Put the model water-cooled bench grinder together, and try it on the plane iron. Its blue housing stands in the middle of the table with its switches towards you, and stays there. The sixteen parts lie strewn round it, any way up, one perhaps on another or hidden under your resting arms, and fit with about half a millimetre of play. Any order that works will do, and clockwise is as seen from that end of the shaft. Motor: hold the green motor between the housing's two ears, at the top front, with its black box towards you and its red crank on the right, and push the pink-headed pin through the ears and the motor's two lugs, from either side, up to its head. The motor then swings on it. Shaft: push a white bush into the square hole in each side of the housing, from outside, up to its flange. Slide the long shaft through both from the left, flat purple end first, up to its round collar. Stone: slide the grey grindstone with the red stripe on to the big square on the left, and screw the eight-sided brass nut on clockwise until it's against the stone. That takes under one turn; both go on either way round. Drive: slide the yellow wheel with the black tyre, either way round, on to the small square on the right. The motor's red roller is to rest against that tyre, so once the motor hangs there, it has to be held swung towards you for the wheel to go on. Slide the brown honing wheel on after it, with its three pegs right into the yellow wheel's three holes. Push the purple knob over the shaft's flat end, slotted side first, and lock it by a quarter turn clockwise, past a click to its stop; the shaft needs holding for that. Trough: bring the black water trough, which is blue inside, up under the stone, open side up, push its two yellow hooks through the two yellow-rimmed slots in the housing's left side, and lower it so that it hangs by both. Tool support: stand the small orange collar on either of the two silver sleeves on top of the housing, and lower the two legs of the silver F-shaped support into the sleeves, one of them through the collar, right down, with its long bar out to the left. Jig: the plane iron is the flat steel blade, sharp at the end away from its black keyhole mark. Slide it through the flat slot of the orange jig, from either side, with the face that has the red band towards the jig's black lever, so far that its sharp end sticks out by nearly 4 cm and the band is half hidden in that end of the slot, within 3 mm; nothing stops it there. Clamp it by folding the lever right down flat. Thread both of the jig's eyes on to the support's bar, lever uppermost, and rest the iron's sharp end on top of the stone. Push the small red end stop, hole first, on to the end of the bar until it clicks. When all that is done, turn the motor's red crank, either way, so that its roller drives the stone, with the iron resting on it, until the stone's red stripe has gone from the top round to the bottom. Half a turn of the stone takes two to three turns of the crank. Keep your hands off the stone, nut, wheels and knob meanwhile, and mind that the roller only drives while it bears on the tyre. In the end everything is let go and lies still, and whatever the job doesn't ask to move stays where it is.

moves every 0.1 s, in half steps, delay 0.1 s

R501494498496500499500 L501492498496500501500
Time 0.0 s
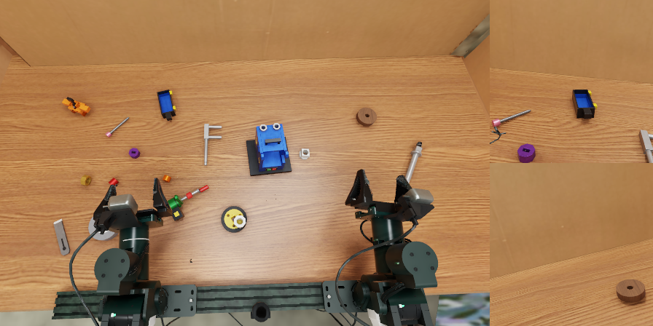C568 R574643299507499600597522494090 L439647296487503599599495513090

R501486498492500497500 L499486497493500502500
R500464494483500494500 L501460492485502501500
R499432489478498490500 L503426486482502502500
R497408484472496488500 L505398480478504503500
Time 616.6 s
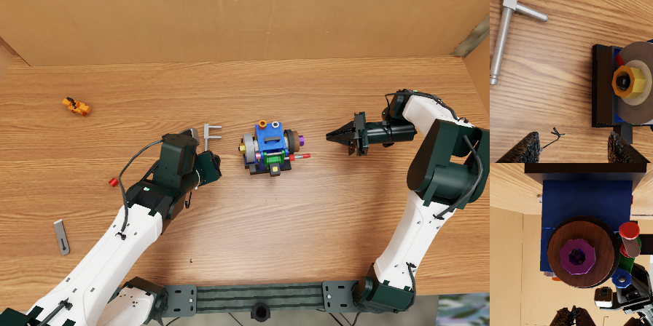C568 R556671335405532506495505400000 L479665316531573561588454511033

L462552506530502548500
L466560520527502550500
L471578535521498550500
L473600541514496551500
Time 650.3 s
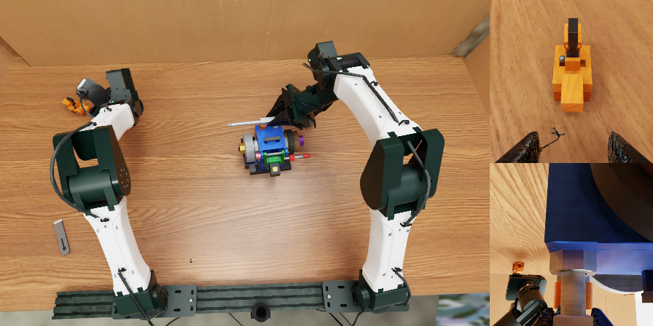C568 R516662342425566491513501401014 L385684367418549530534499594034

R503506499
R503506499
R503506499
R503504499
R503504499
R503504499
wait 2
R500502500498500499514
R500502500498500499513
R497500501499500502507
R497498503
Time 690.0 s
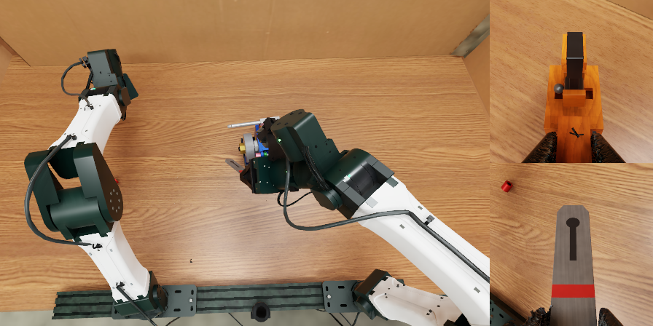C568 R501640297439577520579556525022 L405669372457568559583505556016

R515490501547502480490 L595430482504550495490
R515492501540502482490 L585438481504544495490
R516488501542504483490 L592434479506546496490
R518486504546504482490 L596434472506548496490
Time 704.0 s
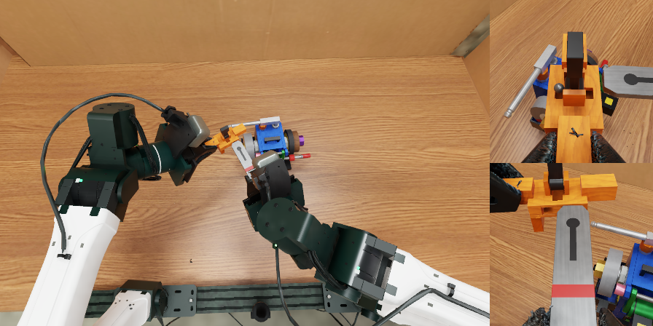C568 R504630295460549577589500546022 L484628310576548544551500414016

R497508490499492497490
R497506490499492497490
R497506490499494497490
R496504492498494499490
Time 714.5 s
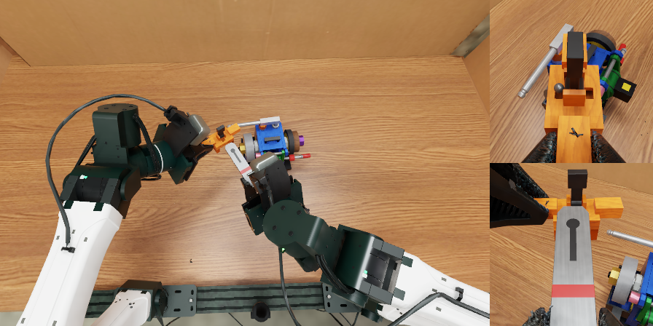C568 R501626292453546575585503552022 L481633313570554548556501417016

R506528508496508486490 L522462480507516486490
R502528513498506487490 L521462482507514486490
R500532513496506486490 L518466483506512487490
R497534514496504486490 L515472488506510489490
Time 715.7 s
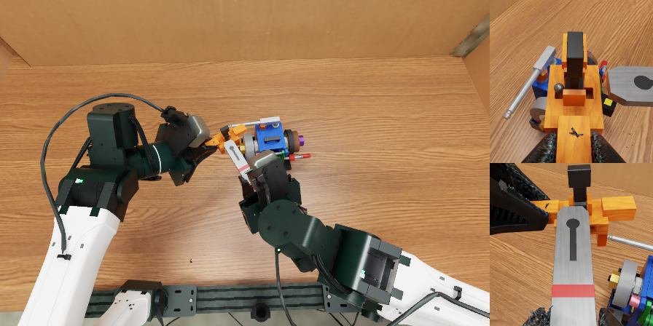C568 R501625293455546576587503550022 L484628310576547544550500414016

R500530506496502486490
R503522503497500490490
R504512501500500494490
R504508501
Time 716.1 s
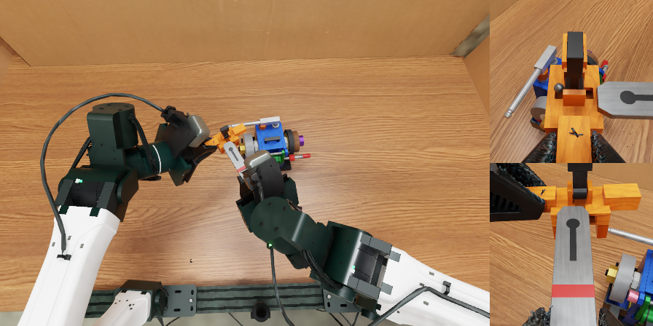C568 R500628294457549576587500550022 L484628310576547544551500414016

R504508501
R504508501
R502508501
R503508499
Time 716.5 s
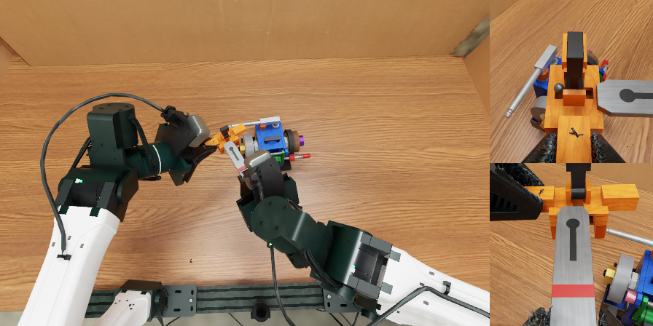C568 R501628294457549576587499549022 L484628310576548545551500414016

R503508499
R503508499
R503508499
R503508499
R501508498
R501508498
R501506498
R501506498
R501504498
R499504497
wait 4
R500502494
R501502490
R505500487
R505500485
R508504490
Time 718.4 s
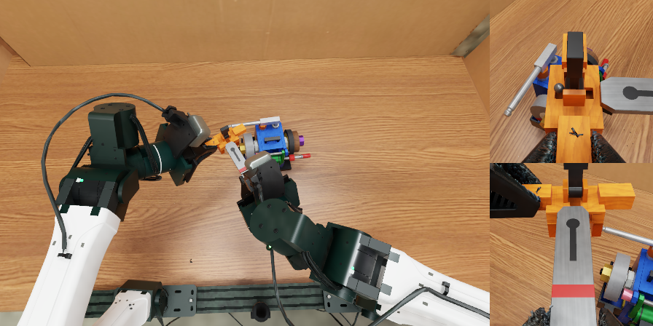C568 R501630294459550576587497549022 L484629310576548544551499414016

R505496498500498506490
R501484503500496513490
R499478502501494515490
R496470501501496515490
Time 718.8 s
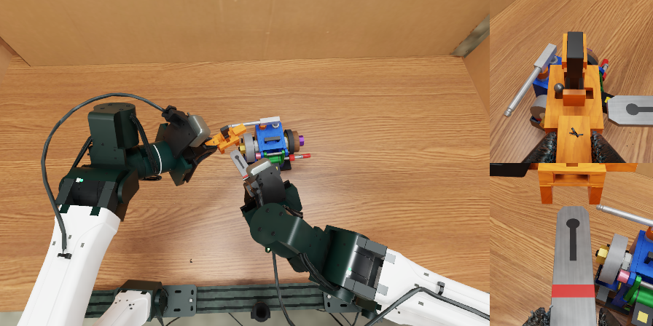C568 R503635293461553575587494549022 L484629310576548544551499414016

R492468499502496513490
R492466499502496513490
R492466499504496512490
R491466501504496512490
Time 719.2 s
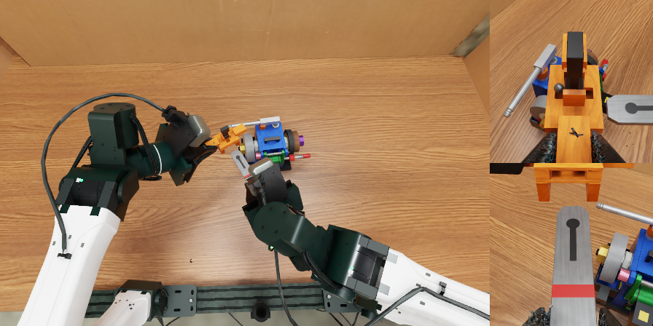C568 R504635293460553574587496549022 L484629310576548544551499414016

R491466501504496512490
R494470500502496511490
R494478500502498507490
R494482500
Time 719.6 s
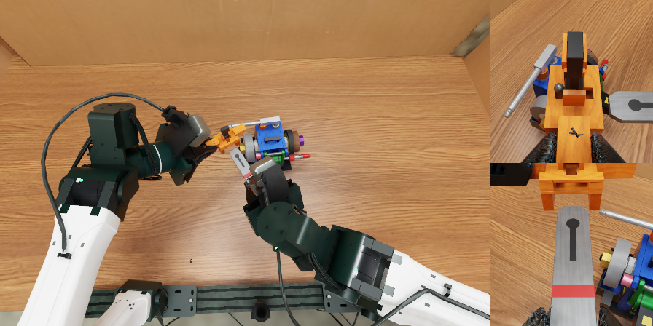C568 R503633293457552574586498551022 L484629310576548544551499414016

R495484502
R495484502
R495486502
R497492501
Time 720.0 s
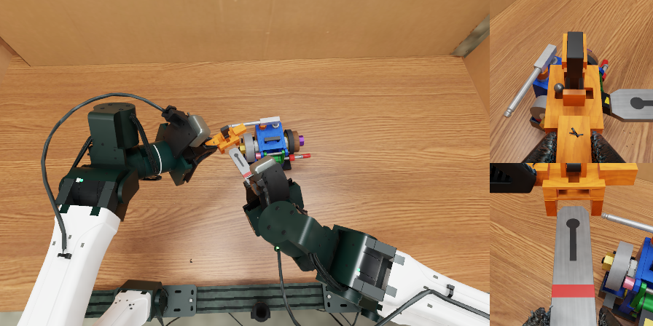C568 R503632293456551574586499551022 L484629310576548544551499414016

hold
hold
hold
R499498504
R497496508
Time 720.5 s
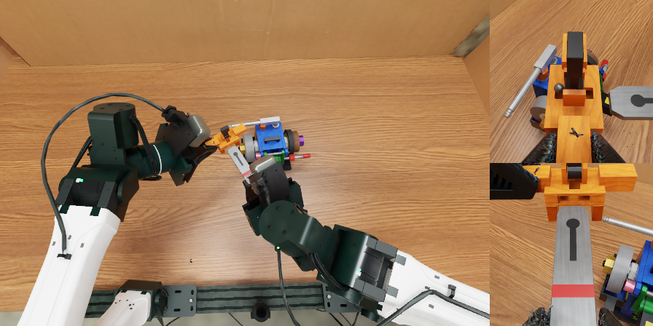C568 R503631293456550575586500551022 L484628310576548544551499414016

R497498509
R495504509
R494510506
R494510506
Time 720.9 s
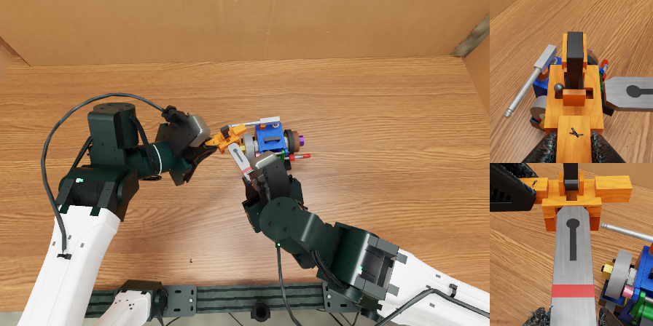C568 R502630294456549575586500550022 L484628310576548544551499414016

R496508507
R495506509
R493506508
R492506510
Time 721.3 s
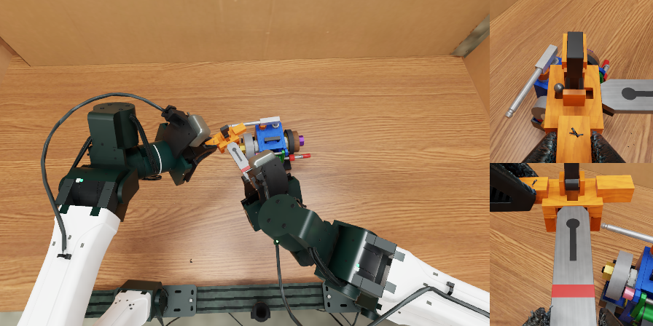C568 R502630295456550575586500551022 L484628311575548545551500414016

R493506508
R496506507
R498506506 L503500497
R499506504
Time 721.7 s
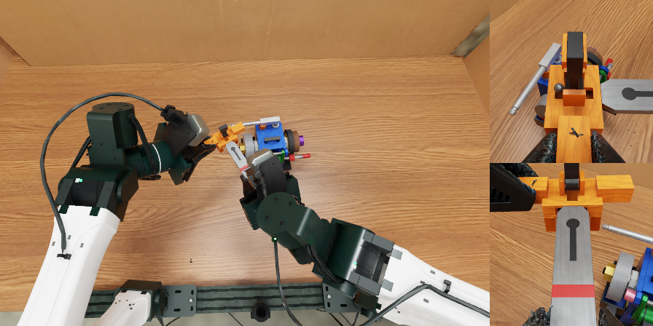C568 R501630295456550575586500551022 L483629311575548546552500415016

R499506504
R499506504
R499506504
R499506504 L503500497
R499504502 L503500497
R501504503 L503500497
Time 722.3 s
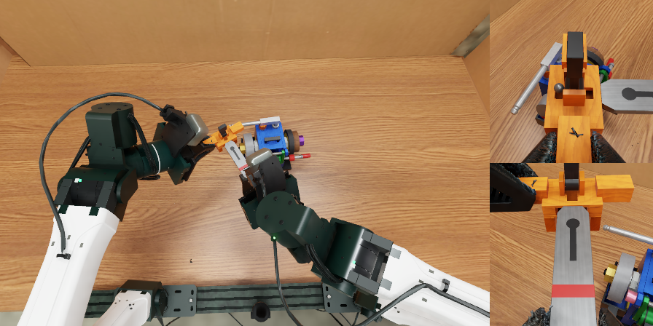C568 R501630296455550575586500551022 L483629311574548546553500415016

R501504503 L506500496
R502504501 L506500496
R502504501 L506500496
R502504501 L506500496
R502504501 L506500496
R502504501 L506500496
R502504501 L506500496
R502502494 L506500496
R504502489500500500490 L503500497
R503500486 L503500497
R506504489500498500490 L503500497
R508508494499496502490 L503500497
R507510492 L503500497
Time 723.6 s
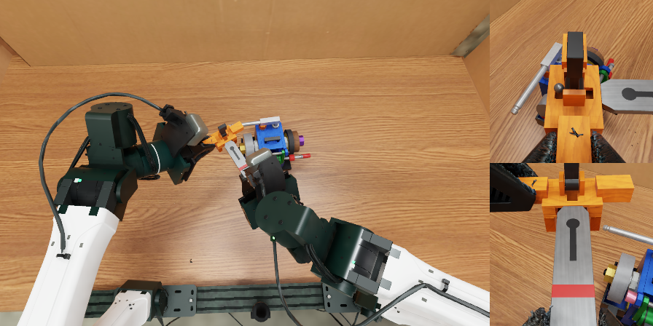C568 R501630296456550575586500551022 L483629311575548546552500415016

R507510492
R504510493
R504510493
R504510493
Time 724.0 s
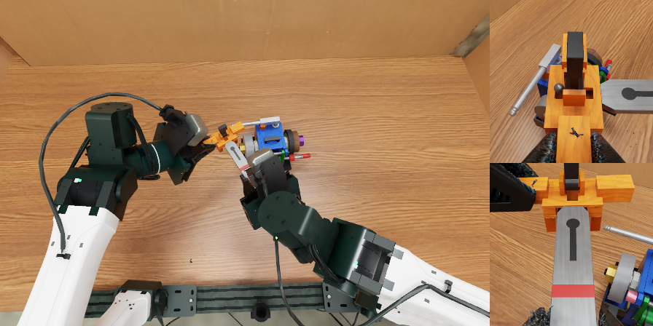C568 R501630295455549574586501552022 L483628311575548546552500415016

R504510495
R501510496
R499510496
R499508497
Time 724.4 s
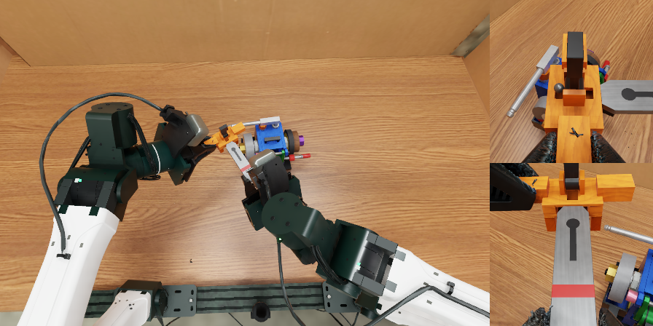C568 R502630295454549574585501552022 L483628311576547545551500414016

R499506497 L491502508
R499506497 L491502508
R499506497 L493502508
R499506497 L493502508
R499504497 L493502508
R499504497 L493502508
R499504497 L494502506
R499504497 L494502506
R501504498 L494502506
R501504498 L494502506
R500502494499502497490 L494502506
R502500488 L494502506
R504498489498504495490 L494502506
R506496487498506495490 L496502505
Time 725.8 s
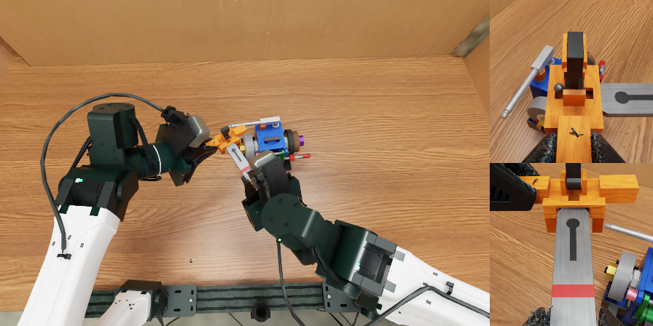C568 R502631295454549574585501552022 L484628310577547543550498413016

R504492495499508497490 L497500503
R499472508504508506490
R501464515508510509490
R499460516508508509490
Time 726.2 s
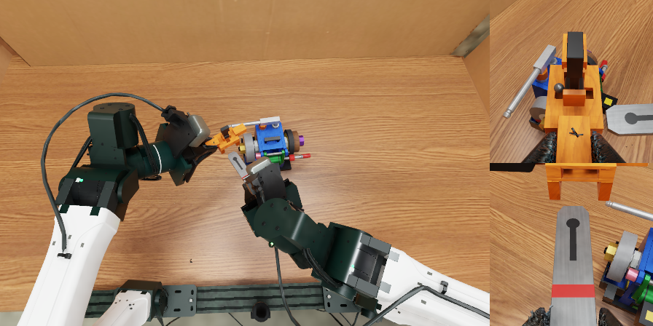C568 R503635292457555572585497553022 L484628310576548544551499414016

R498460518508508509490
R496458518508508509490
R495454520509508511490
R495450520509508511490
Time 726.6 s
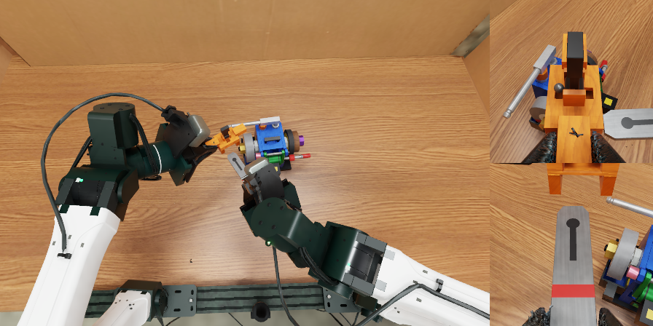C568 R502637293458557571585497553022 L484628310576548544551499414016

R495448520511506512490
R496446518510506514490
R496444518510506514490
R495446515510506514490
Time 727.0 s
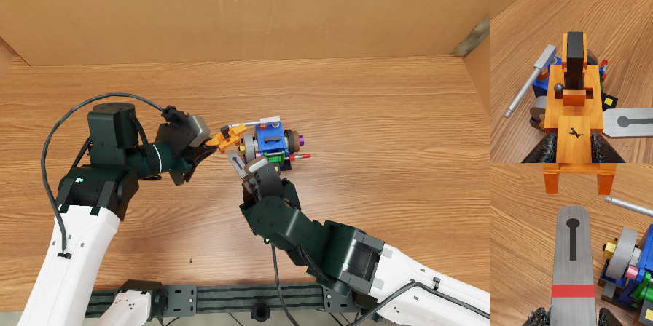C568 R502637293459557571585496552022 L484628310576548544551499414016

R495446515510506514490
R496454511509504511490
R501470509506504506490
R504482506503504503490
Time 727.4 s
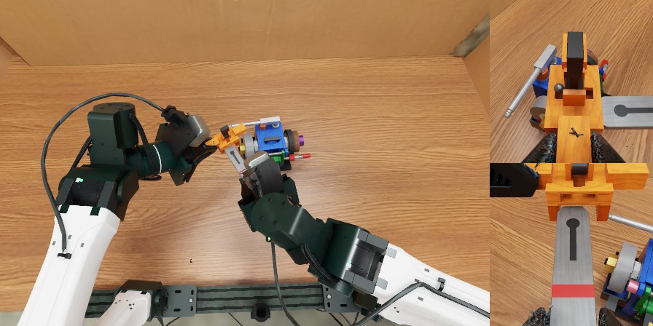C568 R501632295457553573586499551022 L484628310576548544551499414016

R505488504
R503486503
R503488503
R503488503
R503490503
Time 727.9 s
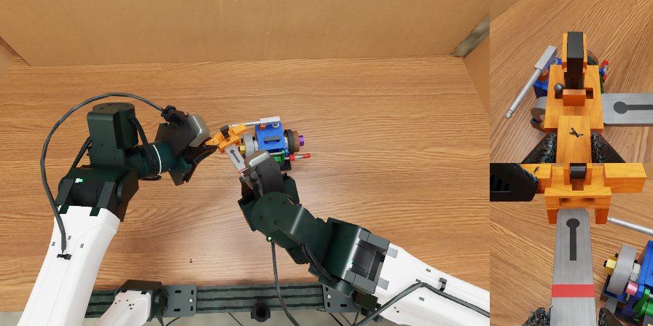C568 R501632295457553573586499551022 L484628310576547545551500414016

R503490503
R503490503
R503492503
R503492503
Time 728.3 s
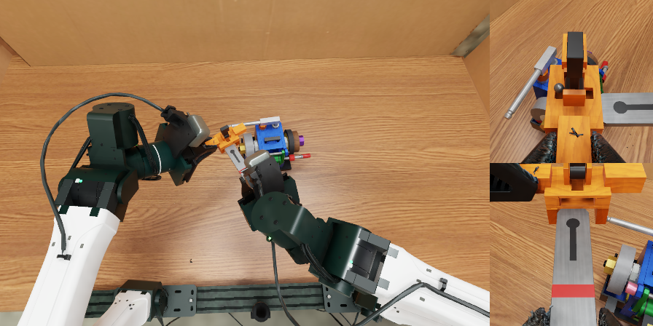C568 R501632295457553573586499551022 L484628310576547545551500414016

R503492503
R503492503
R503492503
R503492503
R503494503
R503492503
R501494503
R501494503
R501494503
R501494503
R502494501
R502494501
R502494501
R501494503
R502496494
R502500488502500501490
R502500488
R503504484501498498490
R505508480 L497506503
R504510482 L497508503
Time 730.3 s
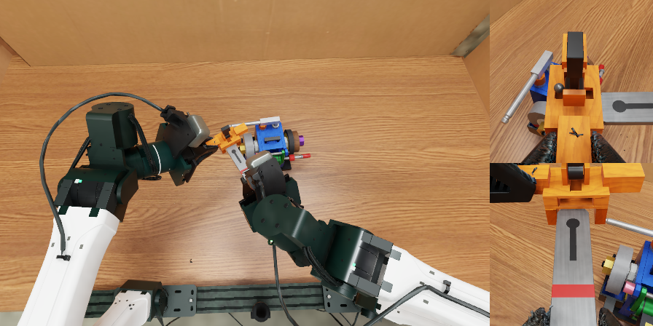C568 R502631294458552574587499550022 L485627310578546543549499413016

R505506487503498499490 L494508504
R504502489504498501490 L494510506501496504490
R504502489 L494510506501496504490
R504504489 L493512508499496504490
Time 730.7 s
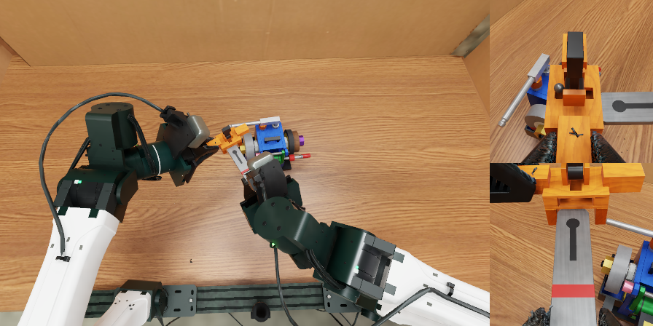C568 R502630294458551574587499550022 L485626309579545543548499412016

R503508491 L493516508498494506490
R503508491 L493516508496494505490
R503508491 L493516508496494505490
R501508492 L493516508498494506490
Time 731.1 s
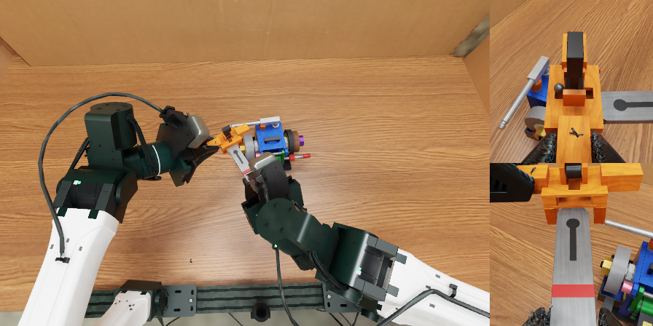C568 R503630293457551575587499550022 L485626309579544543548500412016

R499508496 L492516510498494506490
R499508497 L490518509498494506490
R499506497 L490518509498494506490
R499506497 L492516510496494505490
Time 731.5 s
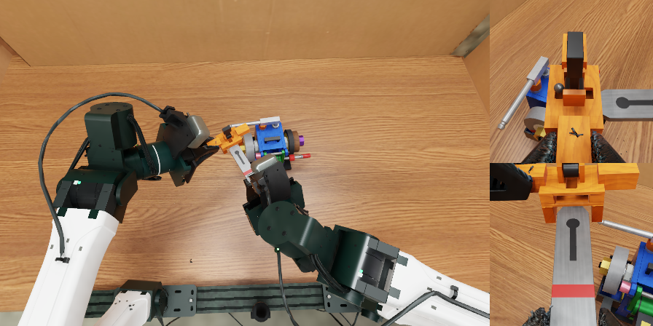C568 R503629293458549576587500549022 L485626309578545543549500413016

R496516494498496495490 L496508505
R482544490490490486490 L511476493504508493490
R479550488488488485490 L515466486508510490490
R481542487489488488490 L517466487508510490490
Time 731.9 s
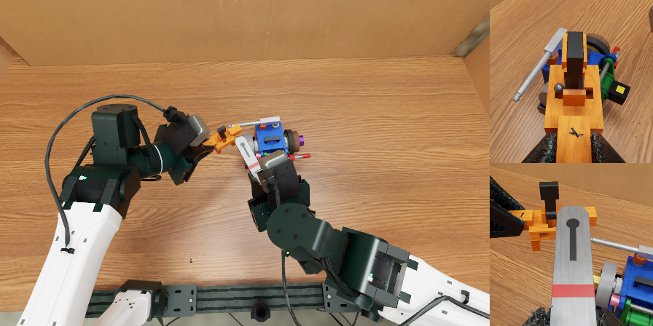C568 R505626294459544580589500545022 L482632312572552546554500416016

R485530488490488492490 L515468486506510489490
R489520490493490496490 L514472490505510491490
R494514494494494498490 L511478493504508493490
R497508497 L507482498506504496490
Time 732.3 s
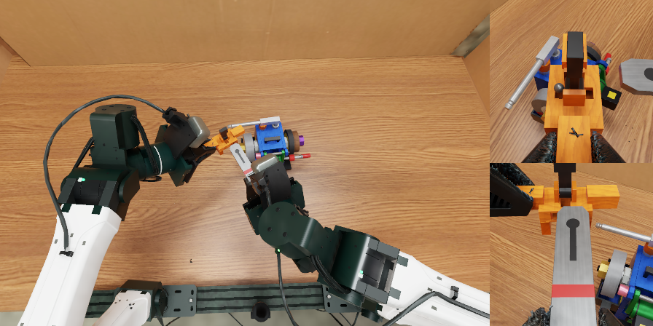C568 R503629293457548576587499549022 L483631310575549544552499414016

R501506498 L503486499
R502504501 L501490503
L501494504
L499498504
